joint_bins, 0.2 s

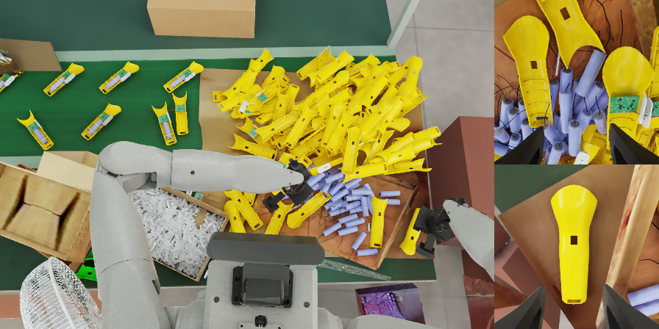R joints -44 -94 79 112 40 35 47, 353 -511 91, 0 0 -100, 41 91 0, 45. L joints 74 23 -100 -107 -46 -47 63, 441 -104 134, 13 -11 -99, 74 68 2, 50. Camera 30 24 1391, 36 2 -93, 6 -100 0

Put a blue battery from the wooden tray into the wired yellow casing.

128 128 128 128 128 128 128 131 124 106 126 136 133 127 136 121
